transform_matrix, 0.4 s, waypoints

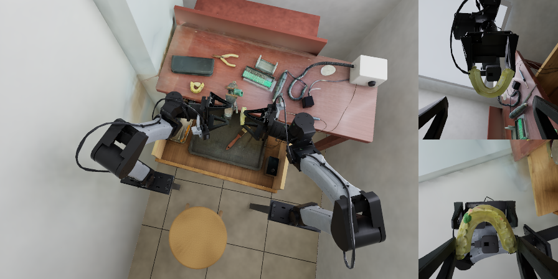R 278 -22 222, 17 98 -13, -28 -8 -96, 65. L 279 51 220, 13 -99 3, -27 -6 -96, 98. Camera -6 45 962, 24 6 -97, 23 -97 0
right matrix: 0.944 -0.284 0.171 0.278 -0.200 -0.076 0.977 -0.022 -0.264 -0.956 -0.129 0.222; gripper: 0.065
left matrix: -0.953 -0.274 0.128 0.279 -0.116 -0.060 -0.991 0.051 0.279 -0.960 0.026 0.220; gripper: 0.098

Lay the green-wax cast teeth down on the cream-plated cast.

right matrix: 0.946 -0.295 0.135 0.272 -0.163 -0.073 0.984 -0.022 -0.280 -0.953 -0.118 0.225; gripper: 0.058
left matrix: -0.959 -0.258 0.120 0.280 -0.108 -0.059 -0.992 0.048 0.263 -0.964 0.029 0.223
